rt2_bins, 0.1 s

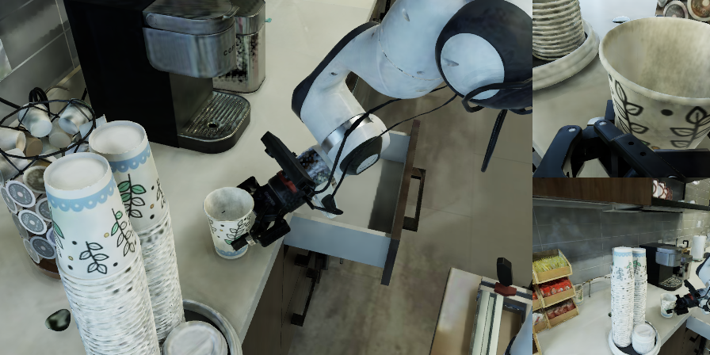R 549 -39 46, 58 72 -37, 78 -63 -1, 75. Camera 206 526 763, 32 -68 -66, -91 -42 0

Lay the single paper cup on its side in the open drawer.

0 128 128 129 128 128 128 38
